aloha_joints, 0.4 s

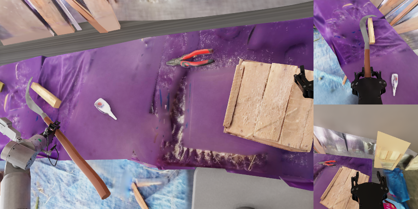R joints -12 7 -1 -105 4 37 6, 472 -223 216, 82 11 -57, 14 -99 0, 70. L joints 13 37 -23 -73 -77 34 38, 305 663 108, 32 44 -84, 88 -47 8, 26. Camera 302 -195 849, 13 49 -86, 8 -87 -48
[0.233, 0.648, -0.403, -1.278, -1.345, 0.591, 0.658, 0.37, -0.203, 0.121, -0.024, -1.834, 0.072, 0.654, 0.100, 1.00]

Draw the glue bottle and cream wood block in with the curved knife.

[0.067, 0.714, -0.352, -1.067, -1.317, 0.597, 0.599, 0.00, -0.203, 0.121, -0.024, -1.834, 0.072, 0.654, 0.100, 1.00]
